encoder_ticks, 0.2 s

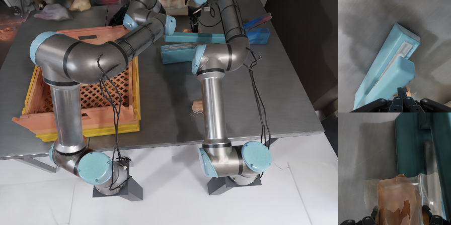R joints 90 -24 16 -71 -90 -91, 825 -176 105, -19 0 -98, -98 -2 19, 69. L joints 61 -59 76 -133 -103 23, 733 -22 230, 27 -41 -87, 83 56 -1, 0. Camera -189 21 942, 48 -1 -88, -6 -100 -2
3070,1778,2231,1236,1021,1008,69,2737,1373,2911,530,876,2315,0

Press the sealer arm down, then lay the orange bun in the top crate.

3071,1777,2238,1233,1021,1009,69,2735,1374,2910,528,877,2314,0
